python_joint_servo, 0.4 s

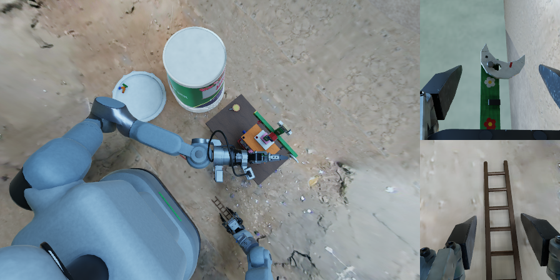R joints -51 37 -41 67 9 29 -31, 195 -207 13, 0 71 -71, 100 1 1, 47. L joints 41 -59 33 -106 57 20 0, 497 -127 438, 75 -67 -2, -2 1 -100, 78. Camera 274 3 1205, 9 11 -99, 77 -64 0
right.servo_j([-0.896, 0.640, -0.723, 1.166, 0.165, 0.502, -0.539])
right.gripper.move(0.047)
left.servo_j([0.711, -1.027, 0.582, -1.847, 0.999, 0.352, 0.001])
left.gripper.move(0.078)

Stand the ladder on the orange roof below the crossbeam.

right.servo_j([-0.895, 0.645, -0.726, 1.158, 0.162, 0.502, -0.533])
